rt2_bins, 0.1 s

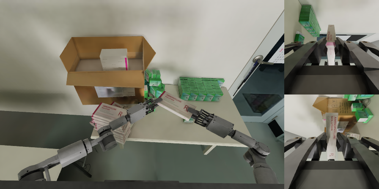R 534 -261 313, 57 82 0, 0 -1 -100, 19. L 605 -98 313, 55 -84 -1, 1 0 100, 15. Base. Camera 105 -1 932, 67 0 -75, 1 -100 0

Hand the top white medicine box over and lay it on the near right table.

0 128 128 128 128 128 128 245 128 129 127 129 127 128 255 128 128 128
